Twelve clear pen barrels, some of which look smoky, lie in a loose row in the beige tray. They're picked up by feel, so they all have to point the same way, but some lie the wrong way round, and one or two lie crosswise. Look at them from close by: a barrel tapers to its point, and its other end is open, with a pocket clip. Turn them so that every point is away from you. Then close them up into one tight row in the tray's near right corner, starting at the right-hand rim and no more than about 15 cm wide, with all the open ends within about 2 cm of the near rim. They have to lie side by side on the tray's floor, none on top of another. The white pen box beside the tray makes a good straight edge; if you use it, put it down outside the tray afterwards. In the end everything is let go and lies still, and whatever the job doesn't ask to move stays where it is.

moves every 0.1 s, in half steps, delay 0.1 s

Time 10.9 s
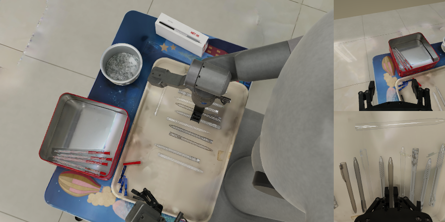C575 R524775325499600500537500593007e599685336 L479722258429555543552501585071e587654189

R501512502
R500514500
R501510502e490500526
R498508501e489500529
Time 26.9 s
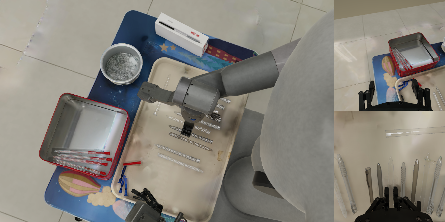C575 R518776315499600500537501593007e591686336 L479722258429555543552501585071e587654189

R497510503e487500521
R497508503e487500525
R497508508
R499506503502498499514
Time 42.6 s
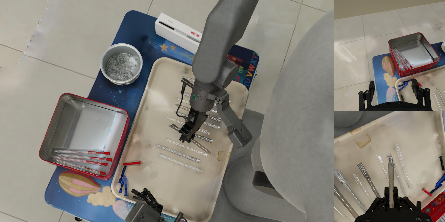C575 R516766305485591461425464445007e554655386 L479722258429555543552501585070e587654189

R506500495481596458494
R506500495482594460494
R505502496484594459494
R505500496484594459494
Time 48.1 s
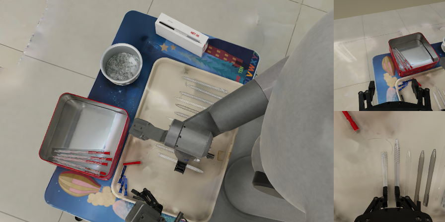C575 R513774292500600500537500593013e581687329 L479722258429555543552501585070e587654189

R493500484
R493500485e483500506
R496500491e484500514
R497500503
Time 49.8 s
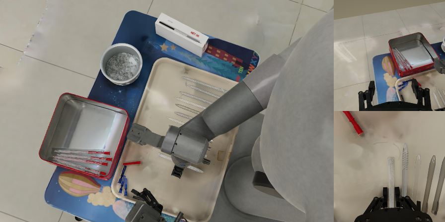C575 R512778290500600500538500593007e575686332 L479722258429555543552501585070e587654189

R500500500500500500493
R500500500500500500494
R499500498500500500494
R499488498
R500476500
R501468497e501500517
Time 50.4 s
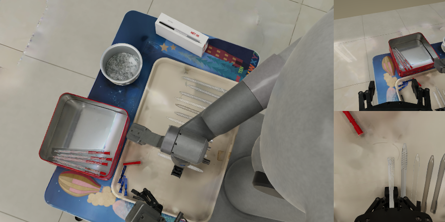C575 R511777290500600501538500593007e575686332 L479722258429555543552501585070e587654189

R504468498e500500520
R496480502501454502494
R497492499498410501494
R494498507501396502494
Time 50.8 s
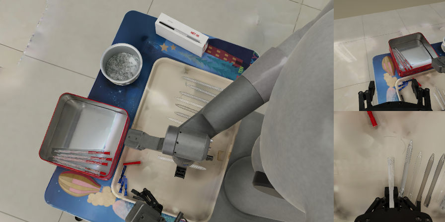C575 R513772289501600499515501599007e572686337 L479722258429555543552501585070e587654189

R493498508502396504494
R494498507503396503494
R493498510503396501494e370432567
R490498511503394503494e341402551
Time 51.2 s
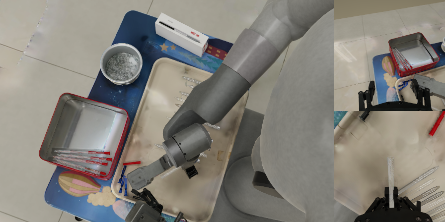C575 R514772287502600496435504576007e553676349 L479722258429555543552501585070e587654189

R480498524505390506494
R486496517504390505494
R488496516504386505494
R488496516504390505494
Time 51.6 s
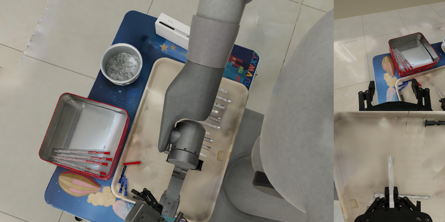C575 R513772288501600497400501506007e527657351 L479722258429555543552501585070e587654189

R490498513506394504494e451436454
R493498510503394503494e475464469
R502500504502396499494
R498500505503396501494
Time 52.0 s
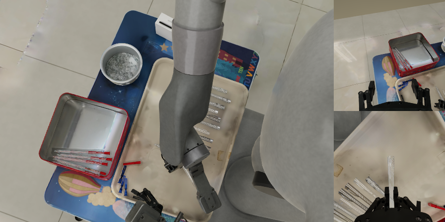C575 R512772289500600499420500440007e518646344 L479722258429555543552501585070e587654189

R501500502502398499494
R503500501502444499494
R500500500500488500494
hold
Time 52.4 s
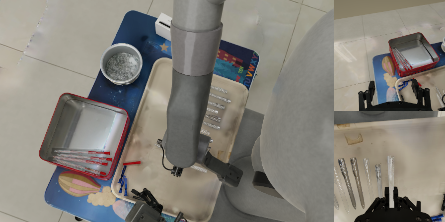C575 R511772290500600500463500407007e517645343 L479722258429555543552501585070e587654189

hold
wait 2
R500504500
R498510501
R499512503e516528517
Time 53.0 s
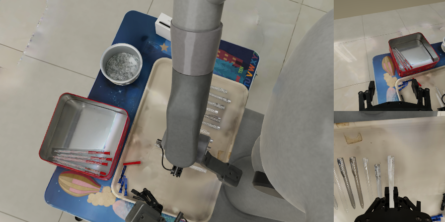C575 R511773290500600500463500407007e518646343 L479722258429555543552501585070e587654189

R503514501e522534521
R506516499
R505510496
R501510497e518528512
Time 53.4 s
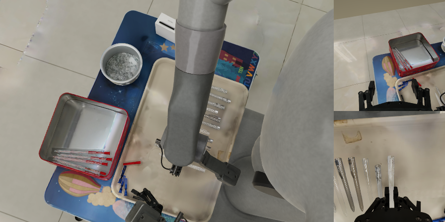C575 R510775291500600500464500407007e521651346 L479722258429555543552501585070e587654189

R503514497e526536515
R510514498
R507510497
R504508498
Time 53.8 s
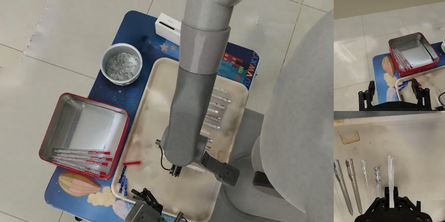C575 R510777290500600500464500407007e524655348 L479722258429555543552501585070e587654189

R503506497500500500514e525530513
R503504497500500500506e529534516
R511506495498504496500
R505502496
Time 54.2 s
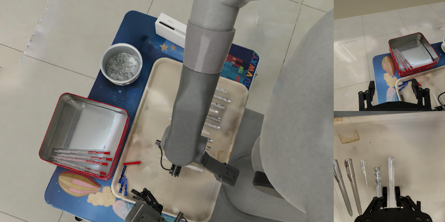C575 R510778290500600500464500407014e527658349 L479722258429555543552501585070e587654189

hold
R504500498
hold
hold
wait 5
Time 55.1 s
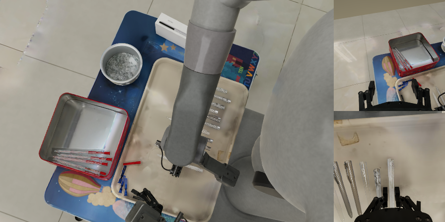C575 R511778290500600500464500407013e527659349 L479722258429555543552501585070e587654189

hold
R499488498
R500476500
R490478493500508500500
R484488488501512502500e514516502
R486494482499512503500e520522500
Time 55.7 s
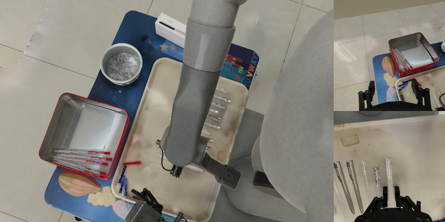C575 R509774289499600501460501408013e527659350 L479722258429555543552501585070e587654189

R497498484497512499500
R493496490500510500500
R491496489500510500500
R493496485500510500500e513516494
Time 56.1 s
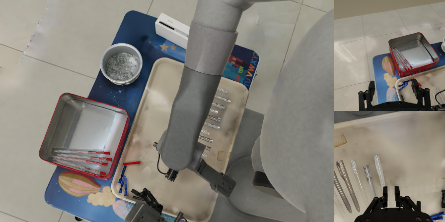C575 R508774286500600500453500412013e530662349 L479722258429555543552501585070e587654189

R493496490500506500500e515518495
R501500493499546498540
R500502500500586500540
R506502499499596498540
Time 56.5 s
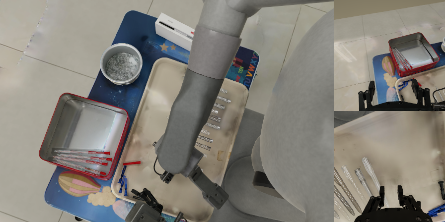C575 R507773285499600501426500433043e535666349 L479722258429555543552501585070e587654189

R507502497497596499527
R505502496497596499515
R507502497497596499506
R505502496497596499500
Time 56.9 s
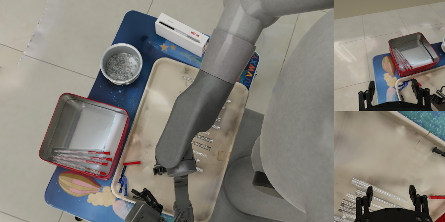C575 R507773285499600500401499490069e544674348 L479722258429555543552501585070e587654189

R508502494497596497500
R510502493498556496500e569536458
R515504489498516496500e529514481
R505502496
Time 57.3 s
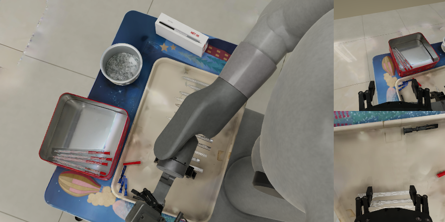C575 R507773285500600500408499540069e558682342 L479722258429555543552501585070e587654189

hold
hold
hold
R501510502
R501520502
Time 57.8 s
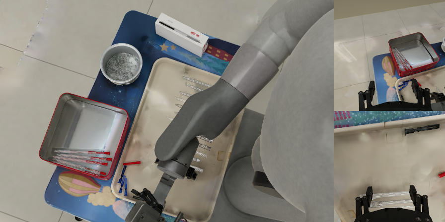C575 R508774285500600500408500540069e559682341 L479722258429555543552501585070e587654189

R501522502
R500520500
R501514502
R502506505
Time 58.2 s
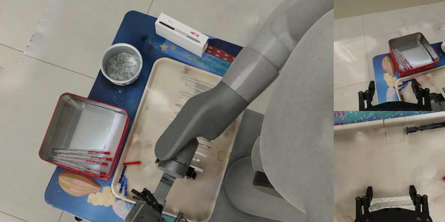C575 R508778286500600500408500540069e560683340 L479722258429555543552501585070e587654189

R507502521
R513502538
R518502545499502498500e532506532
R518500545e535504530
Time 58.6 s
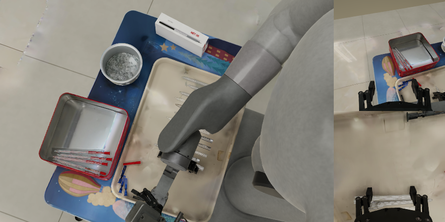C575 R510778292500600500408500540069e563683344 L479722258429555543552501585070e587654189

R520502539
R516500541498502501500
R517500543
R518500545
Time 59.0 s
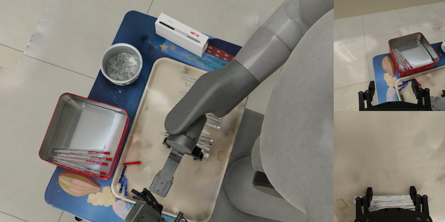C575 R513778300500600499409500541069e568683350 L479722258429555543552501585070e587654189

R517500543500502500500
R517500543
R516500541e532498518
R513500538e533500514
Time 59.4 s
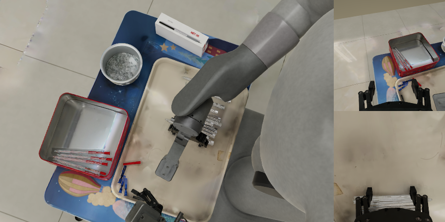C575 R516778310500600500409500542069e574682357 L479722258429555543552501585070e587654189

R512502523500502500500
R509502520
R509500520
R507500521
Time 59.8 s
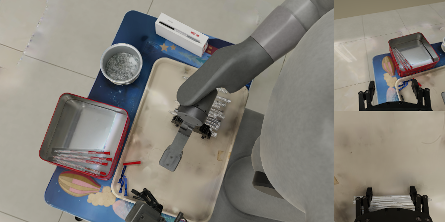C575 R519778314500600500410500543069e578682359 L479722258429555543552501585070e587654189

R506500517
R504500514500502500500e518502496
R504500514e520502495
R509500509
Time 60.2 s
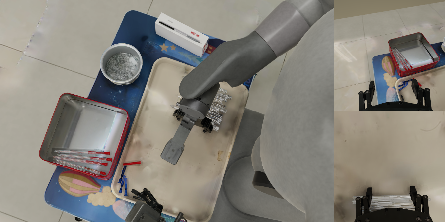C575 R520778318500600500410500544069e580682360 L479722258429555543552501585070e587654189

R507500510
R503500507
hold
hold
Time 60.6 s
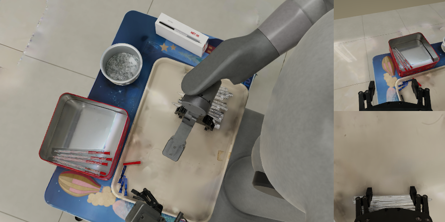C575 R520778319500600500410500544069e582682360 L479722258429555543552501585070e587654189

hold
R502500504
R501500506
R501500508
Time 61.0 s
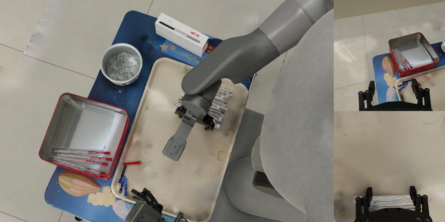C575 R521778319500600500410500544069e582681361 L479722258429555543552501585070e587654189

R502500505
hold
Re507504490
R497496497e506504489
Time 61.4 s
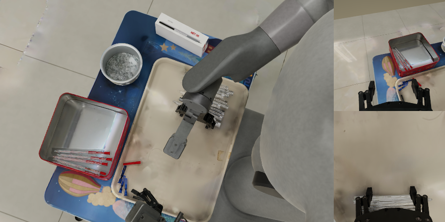C575 R521778321500600500410500543069e583681361 L479722258429555543552501585070e587654189

R498492490
R496476491
R498462495
R493458519501484502500
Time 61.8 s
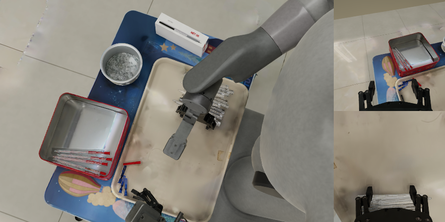C575 R521774319501600499410501544069e583680363 L479722258429555543552501585070e587654189

R489460538501468502500
R486462552501464502500
R485462550501462502500
R488462551503462501500
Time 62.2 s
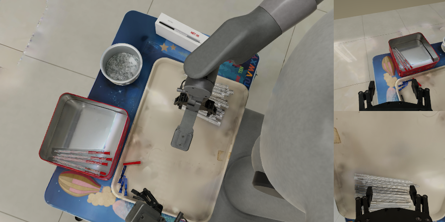C575 R520766327501600499402501520069e581675373 L479722258429555543552501585070e587654189

R487462550503464501500
R486466552501464502500
R487470554501464502500
R489476558503464501500e482448552
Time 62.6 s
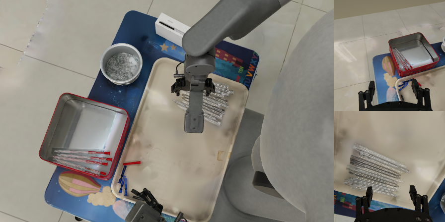C575 R518759337501600499400501493069e579667383 L479722258429555543552501585070e587654189

R489480558501464502500e479444551
R484484566503464503500
R486488566503464501500
R487496563501464502500
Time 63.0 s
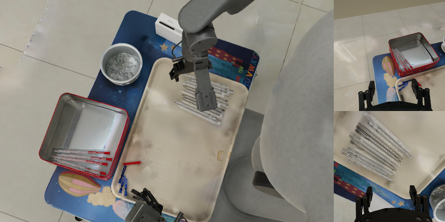C575 R517756348501600499406500465069e577658391 L479722258429555543552501585070e587654189

R487500565501464502500
R489502564503464501500
R487504565503466501500e489468520
R489504564503466501500e488468518
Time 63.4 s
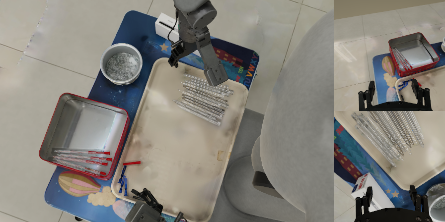C575 R515757360500600499419499441069e577652395 L479722258429555543552501585070e587654189

R488502567503464501500
R489502560502468499500
R490502551502474499500
R489502540501480502500
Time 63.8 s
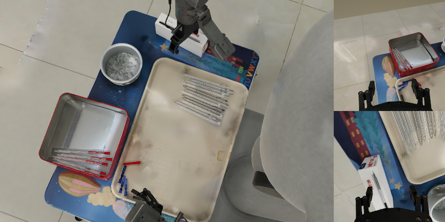C575 R513758371501600499436500423069e576648397 L479722258429555543552501585070e587654189

R494500525501490502500
R496500521502490499500
R496500520500488500500
R494500520501490502500
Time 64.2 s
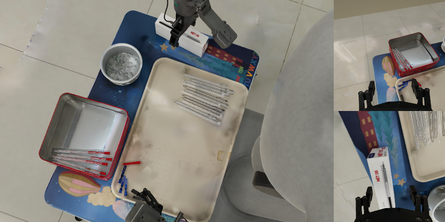C575 R513758375501600499443500418069e575647398 L479722258429555543552501585070e587654189

R496500520501490502500
R497502517500490500500
R497502517502492499500
R495500518502492499500
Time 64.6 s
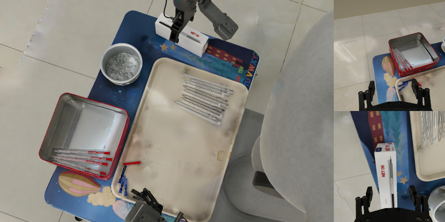C575 R513758379500600500448500415069e575646398 L479722258429555543552501585070e587654189

R495500509
R495500504
hold
hold
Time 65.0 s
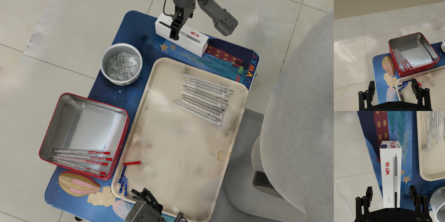C575 R512758380501600500450500413069e574646398 L479722258429555543552501585070e587654189

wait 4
R498518501500500500492
R498536501500500500492
R504542498500500500483
R505538498500502500486
R505526498499502498492
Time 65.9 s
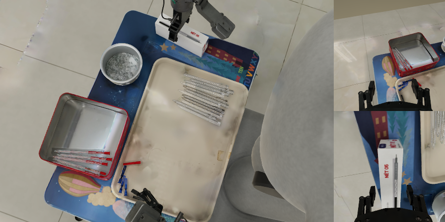C575 R511764381500600500451500413055e572649397 L479722258429555543552501585070e587654189

R505516498
R504508500500500500469
R506504499500500500469
R504502500500500500480
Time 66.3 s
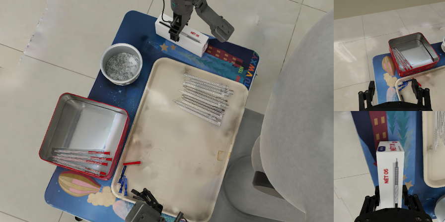C575 R511767380500600500450500413034e571650396 L479722258429555543552501585070e587654189

R504502500500500500486
R504502500499500498487
R504502500499500498487
R504484500
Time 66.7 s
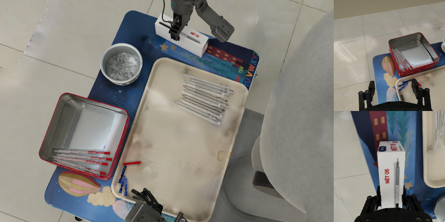C575 R511767380500600500451500413034e572650396 L479722258429555543552501585070e587654189

R504466500
R497456503
R495456502
R492476486501516502490
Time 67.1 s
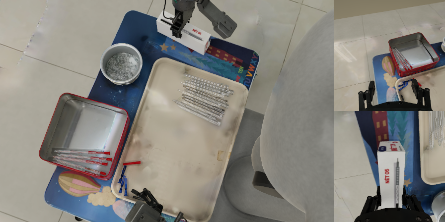C575 R512761380501600499451500413034e573648397 L479722258429555543552501585070e587654189

R487492471501532502490
R487500457500536500490
R489502457500536500490
R489502457498536501490
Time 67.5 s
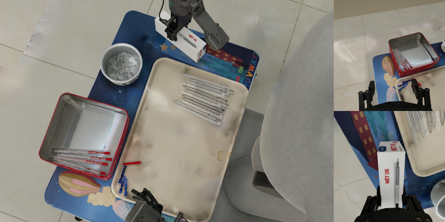C575 R509759374500600501430501429033e573649396 L479722258429555543552501585070e587654189

R492502458498536501490
R490502458500536500490
R489502457499536498490
R488502455497536499490
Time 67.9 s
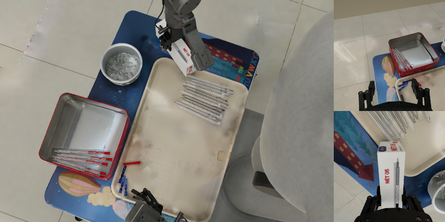C575 R507759367500600501415501448033e572653394 L479722258429555543552501585070e587654189

R489502457498536501490
R492502458498536501490
R492502458498534501490
R492502458499536498490
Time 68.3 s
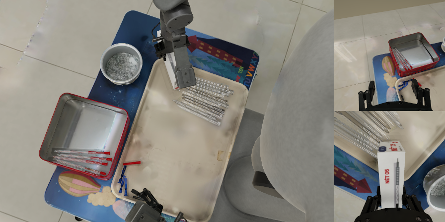C575 R505760359500600500404500472033e570658390 L479722258429555543552501585070e587654189

R491502456499536498490
R489502457498536501490
R492502458498536501490e482512484
R493502459497534499490e481508487
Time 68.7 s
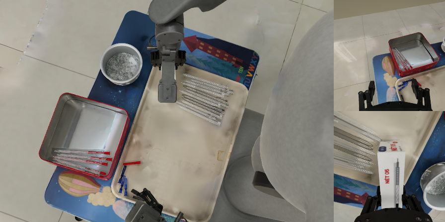C575 R503761350500600500400500503033e568662386 L479722258429555543552501585070e587654189

R489500470500526500490
R489500476500522500490
R497500484500512500490
R498500486498510501490
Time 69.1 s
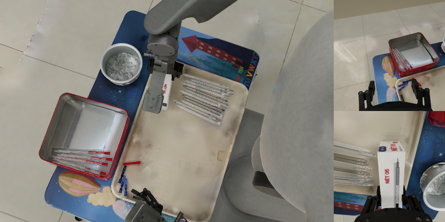C575 R501760345500600500402500518033e565664383 L479722258429555543552501585070e587654189

R498502486498514501490
R498502481499514498490e489500494
R499502483499514498490e485498496
R492498488501512502490
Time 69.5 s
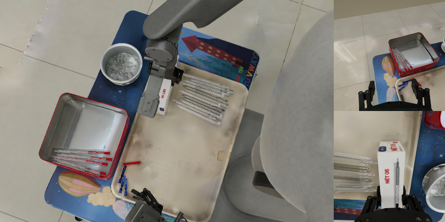C575 R500761342500600500404500528033e564665382 L479722258429555543552501585070e587654189

R494498492500510500490
R499500492
hold
hold
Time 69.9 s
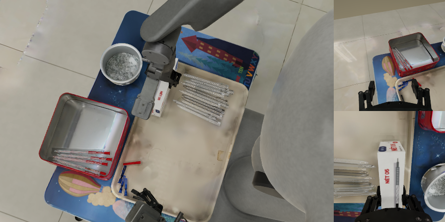C575 R499761341500600500405500531033e563666381 L479722258429555543552501585070e587654189

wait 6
R501504502
R501510502
R501510502
R501510502
R499512503
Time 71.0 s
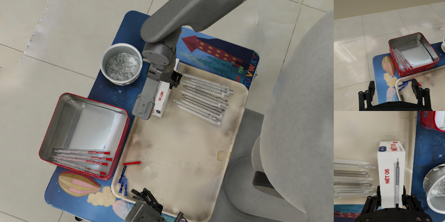C575 R500763341500600500405501532034e563666380 L479722258429555543552501585070e587654189

R498510501
R498510501
R498512501
R500510500
